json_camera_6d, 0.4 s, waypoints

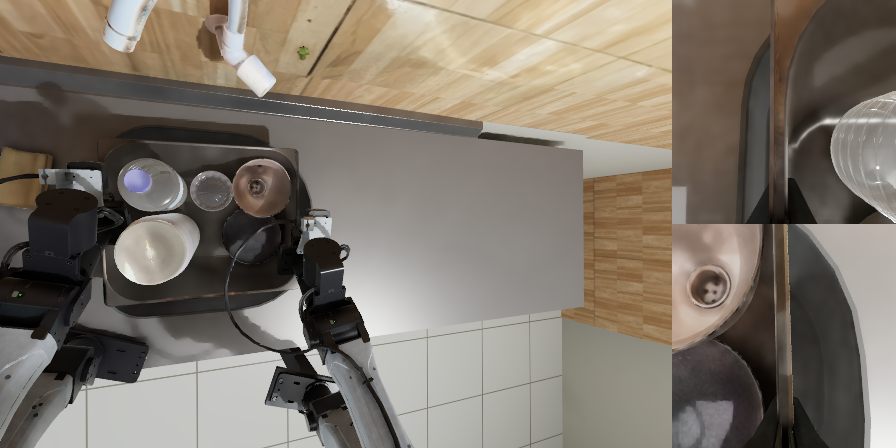R -84 18 667, -34 -58 74, 91 -1 41, 4. L -392 -42 554, -26 -56 79, 96 -3 29, 4. Camera 719, 35 0 -94
{"right": {"position": [-0.084, 0.018, 0.667], "rotation": [0.230, -0.811, -0.537, 0.913, -0.010, 0.407], "gripper": 0.004}, "left": {"position": [-0.392, -0.042, 0.554], "rotation": [0.140, -0.828, -0.543, 0.955, -0.031, 0.294], "gripper": 0.004}}

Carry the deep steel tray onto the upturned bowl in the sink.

{"right": {"position": [-0.091, 0.023, 0.690], "rotation": [0.209, -0.821, -0.532, 0.927, -0.007, 0.375], "gripper": 0.000}, "left": {"position": [-0.400, -0.039, 0.579], "rotation": [0.171, -0.837, -0.520, 0.955, 0.010, 0.298], "gripper": 0.000}}
